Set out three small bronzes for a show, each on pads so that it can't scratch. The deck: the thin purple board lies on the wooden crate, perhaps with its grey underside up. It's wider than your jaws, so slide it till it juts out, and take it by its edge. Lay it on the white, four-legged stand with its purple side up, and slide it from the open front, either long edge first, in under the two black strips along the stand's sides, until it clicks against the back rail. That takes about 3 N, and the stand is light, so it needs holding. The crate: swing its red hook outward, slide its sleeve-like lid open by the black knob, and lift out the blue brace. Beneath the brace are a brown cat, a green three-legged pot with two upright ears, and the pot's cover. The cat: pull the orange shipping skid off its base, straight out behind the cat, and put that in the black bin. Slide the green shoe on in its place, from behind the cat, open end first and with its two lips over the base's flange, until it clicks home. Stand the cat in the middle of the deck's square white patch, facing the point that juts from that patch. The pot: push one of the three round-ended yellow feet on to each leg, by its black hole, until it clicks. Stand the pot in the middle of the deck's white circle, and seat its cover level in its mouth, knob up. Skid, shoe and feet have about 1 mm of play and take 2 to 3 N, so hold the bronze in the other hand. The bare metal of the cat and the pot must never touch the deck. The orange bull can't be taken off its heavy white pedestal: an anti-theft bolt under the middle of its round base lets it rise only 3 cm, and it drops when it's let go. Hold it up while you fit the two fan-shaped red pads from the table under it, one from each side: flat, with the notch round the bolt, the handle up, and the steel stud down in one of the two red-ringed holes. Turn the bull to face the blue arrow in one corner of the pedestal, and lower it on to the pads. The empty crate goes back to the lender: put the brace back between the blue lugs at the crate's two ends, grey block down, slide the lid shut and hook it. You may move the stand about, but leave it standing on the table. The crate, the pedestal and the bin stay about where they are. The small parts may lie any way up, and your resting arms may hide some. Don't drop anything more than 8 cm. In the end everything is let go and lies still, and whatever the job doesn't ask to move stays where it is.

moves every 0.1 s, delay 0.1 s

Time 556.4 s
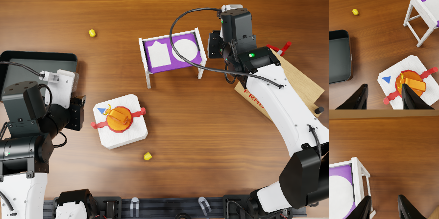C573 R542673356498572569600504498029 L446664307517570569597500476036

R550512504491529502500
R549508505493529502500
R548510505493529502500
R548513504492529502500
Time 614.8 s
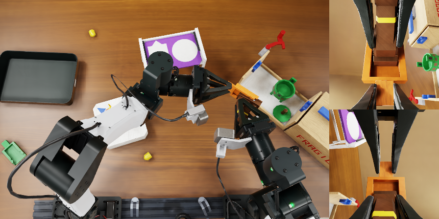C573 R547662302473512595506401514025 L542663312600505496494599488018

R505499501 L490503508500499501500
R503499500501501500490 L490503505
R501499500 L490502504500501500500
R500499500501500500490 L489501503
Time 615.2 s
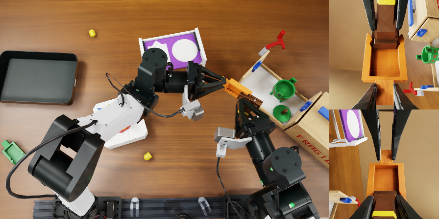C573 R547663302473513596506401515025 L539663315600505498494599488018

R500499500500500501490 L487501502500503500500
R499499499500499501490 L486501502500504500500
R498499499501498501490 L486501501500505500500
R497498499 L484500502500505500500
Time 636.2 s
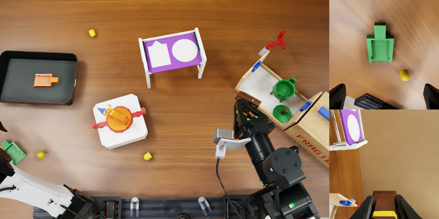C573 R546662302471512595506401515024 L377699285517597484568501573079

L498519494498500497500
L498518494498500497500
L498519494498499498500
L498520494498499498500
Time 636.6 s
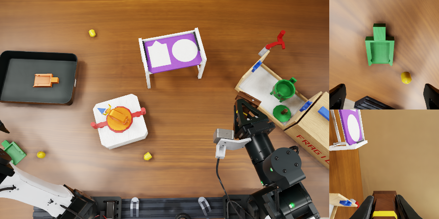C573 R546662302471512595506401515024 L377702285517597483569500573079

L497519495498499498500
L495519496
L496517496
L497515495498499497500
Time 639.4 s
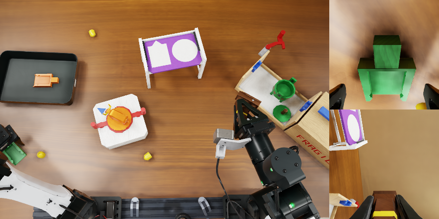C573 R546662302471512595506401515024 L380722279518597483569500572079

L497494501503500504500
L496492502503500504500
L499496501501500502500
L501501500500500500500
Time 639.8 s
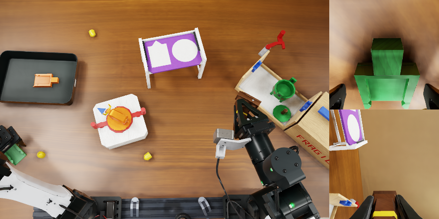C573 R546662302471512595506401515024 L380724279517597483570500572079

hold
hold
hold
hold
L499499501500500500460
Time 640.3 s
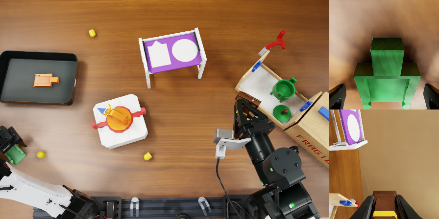C573 R546662302471512595506401515024 L380724279517597483570500572079

L499499501500500500460
L499499501500500500476
L499499501500500500489
L499499501500500500489
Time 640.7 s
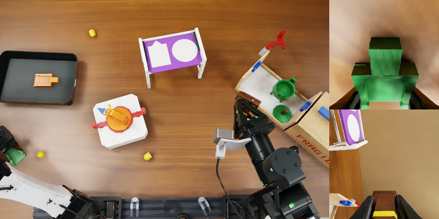C573 R546662302471512595506401515024 L380724279517597483570500572046

L498499501500500501489
L495488504502500502490
L491476506503500504490
L495474504502500502490
L499474501501500501490
L499478501
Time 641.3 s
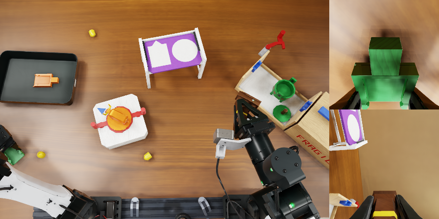C573 R546662302471512595506401515024 L381721278519596482570500572046

L496482503502500503490
L494484505503500504490
L494485505503500504490
L494485505503500504490
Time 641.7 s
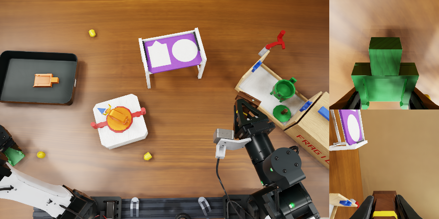C573 R546662302471512595506401515024 L382720278521596481570499572046

L494485505503500504490
L495487504503500504490
L497493502502500503490
L500497501
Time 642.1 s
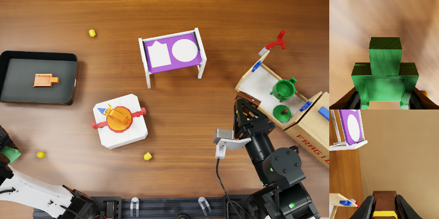C573 R546662302471512595506401515024 L380717279517597483570500572046

L501500500
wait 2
L502500503501496499490
L503499505502492498490
L503497507502486498490
L502495509502482498490
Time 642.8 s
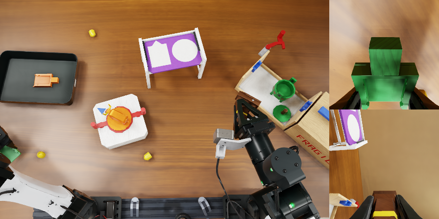C573 R546662302471512595506401515024 L380716279517597484568500574046

L501494510503477498490
L501494511502473498490
L501493510502470498490
L500493510502469498490
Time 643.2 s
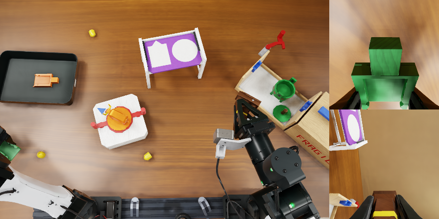C573 R546662302471512595506401515024 L380714281520597488552500585046

L501494510502469498490
L501493510502469497490
L499493512503468498490
L497493513504468499490
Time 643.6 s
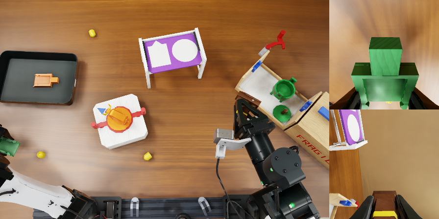C573 R546662302471512595506401515024 L381712283523597494527500596046

L501497510502468498490
L506500507501468496490
L506501507501468496490
L506502506501468495490
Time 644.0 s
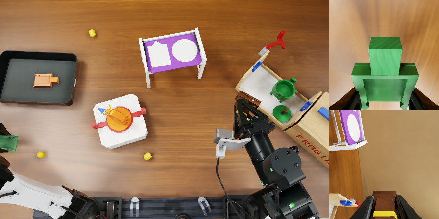C573 R546662302471512595506401515024 L381711285524597501499499600046

L506503506501469495490
L506503507501469495490
L509504509500470495490
L511504512500471495490
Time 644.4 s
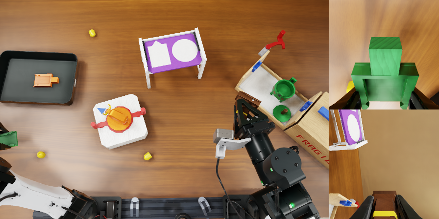C573 R546662302471512595506401515024 L380710288523597508472499596046

L512506512500471495490
L511506510500470494490
L512507510500471494490
L511508511501471494490
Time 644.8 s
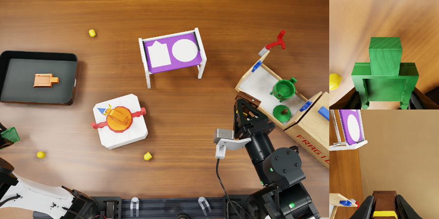C573 R546662302471512595506401515024 L380711290520597514446499584046

L511509510501471494490
L511509509500471494490
L510510507499470494490
L509511505498470495490
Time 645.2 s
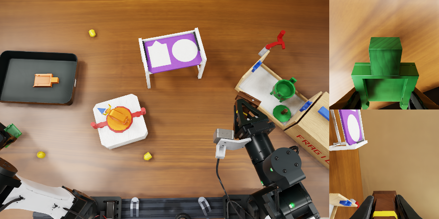C573 R546662302471512595506401515024 L380713293515597520425498566046

L509512504498470495490
L508513504498470496490
L510522501496473494490
L513531498495476492490
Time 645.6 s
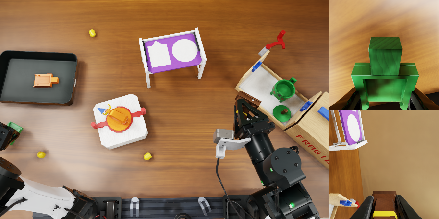C573 R546662302471512595506401515024 L380715295509597524410498543046

L513534496495482492490
L513536496495487493490
L513536495495492493490
L514534494495495493490
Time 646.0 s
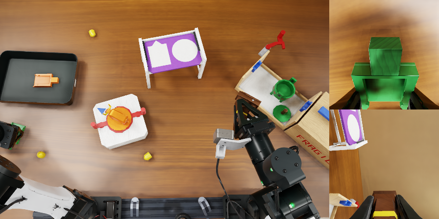C573 R546662302471512595506401515024 L380720296507597525404499527046

L505518495497497497490
L497503498500498500490
L497501498
L498501499
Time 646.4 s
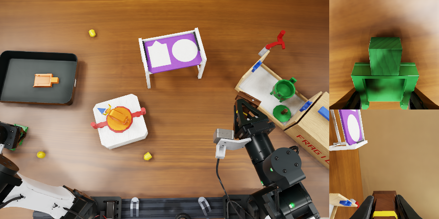C573 R546662302471512595506401515024 L381723296507597525403500525046

hold
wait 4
L500501499500499500519
L500501499499499500519
L500501499499499499513
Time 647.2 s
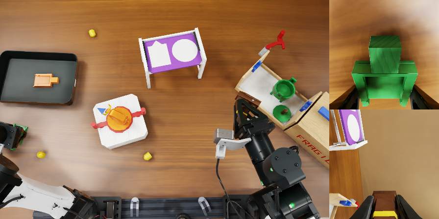C573 R546662302471512595506401515024 L380723296506597525403500525057

L501501499
hold
hold
L493488499501500503500
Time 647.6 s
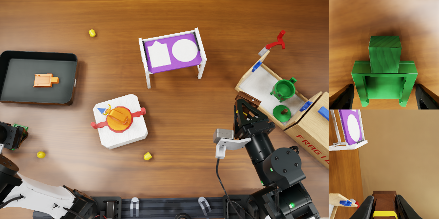C573 R546662302471512595506401515024 L380723296506597525403500524063

L486474500503500505500
L487468498503500505500
L491468497503500504500
L500479496501501501500
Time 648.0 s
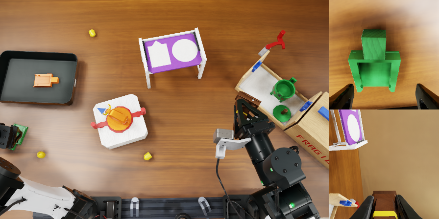C573 R546662302471512595506401515024 L377717295503596526402497522063

L504489495499502499500
L504492496499503498500
L503493496499503499500
L501493498
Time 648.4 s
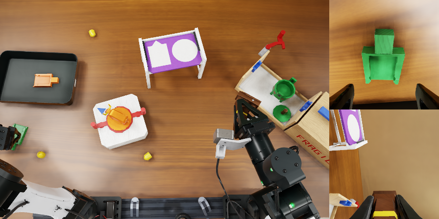C573 R546662302471512595506401515024 L379714293506597524402501521063

L500494500
L499494501
L499495501
L499495501
L499495501
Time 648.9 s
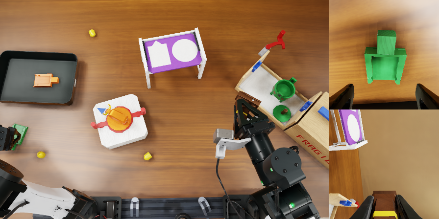C573 R546662302471512595506401515024 L379714293507597524402501522063

L499495501
L499497501
hold
hold
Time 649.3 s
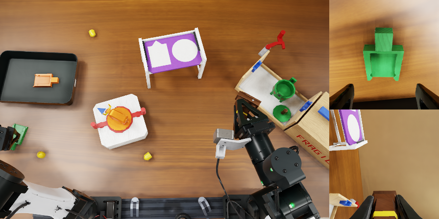C573 R546662302471512595506401515024 L379713293506597525403500524063

hold
L500498500501502499478
L500497500502505500478
L500502497502511499489
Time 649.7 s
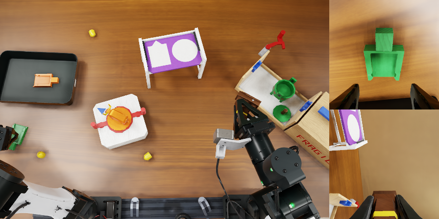C573 R546662302471512595506401515024 L379712293506597524403500525048

L503507496502516497500
L503505496504521497500
L503505498506525498500
L503505498507527498500
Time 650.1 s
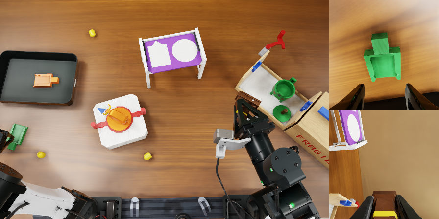C573 R546662302471512595506401515024 L378711290509597525408499538043

L503505499508528499500
L503506499509529500500
L503506499510529500500
L503506499510529501500
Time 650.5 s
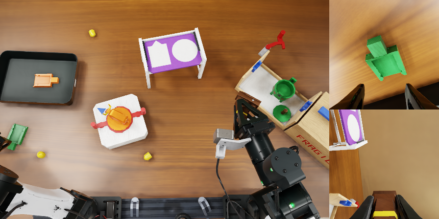C573 R546662302471512595506401515024 L378710288514595528421494561043

L503506499511529501500
L503506499512528501500
L503506499512528502500
L503506500513528502500
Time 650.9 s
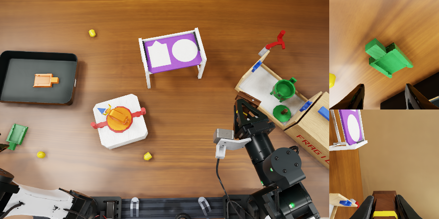C573 R546662302471512595506401515024 L377709286519593532440485579043

L503506500513528503500
L502506500514527503500
L503506500514527504500
L503506500515526504500
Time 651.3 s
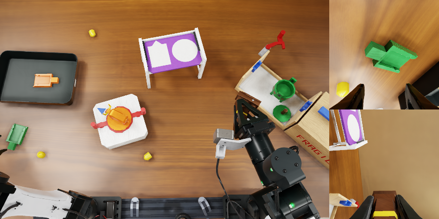C573 R546662302471512595506401515024 L377709285523590536464474589043

L503506500516526505500
L502507500516525505500
L502506501516525506500
L502506501517525506500
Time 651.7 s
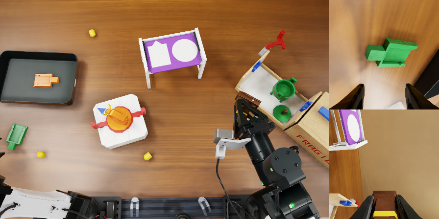C573 R546662302471512595506401515024 L377709283526587541489460591043

L502506501517525507500
L506509500518524506500
L510511499518523505500
L510510499518523506500
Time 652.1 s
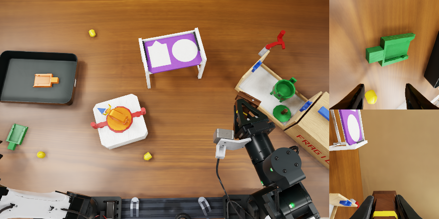C573 R546662302471512595506401515024 L376709281528584547514448584043

L510510499518522506500
L511510500518522507500
L511511500519521507500
L511511500519521507500
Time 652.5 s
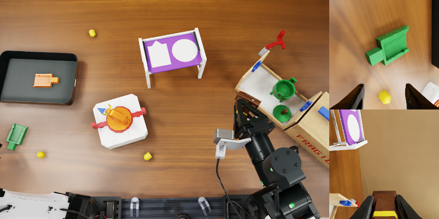C573 R546662302471512595506401515024 L376709279529580552538440570043

L512512499519521508500
L511511500520520509500
L511510500520519509500
L511511501520518510500
